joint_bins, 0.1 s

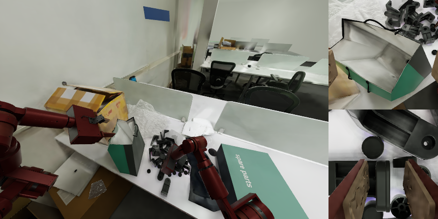R joints 153 -106 -105 -60 16 92 -45, 524 -9 39, 14 36 -92, 94 -35 1, 25. L joints 8 76 -57 -116 -53 110 -6, 541 247 341, 52 -42 -74, -79 -56 -23, 74. Base. Camera 226 -1 702, 78 0 -62, 1 -100 2

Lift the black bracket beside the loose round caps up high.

129 129 126 128 131 128 129 65 128 128 128 128 128 128 128 254 128 128 128
